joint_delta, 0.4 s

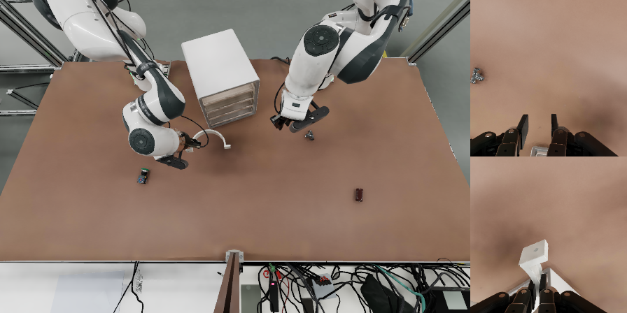R joints 16 29 14 -92 13 102 44, 486 -174 195, -41 13 -90, -33 -94 1, 8. L joints 3 4 -39 -109 4 112 -66, 476 203 317, 0 1 -100, 48 -88 -1, 32. Camera 829 30 938, -34 -2 -94, 0 100 -2

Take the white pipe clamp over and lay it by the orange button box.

R419365479311430500227492 L523434520433450518560501
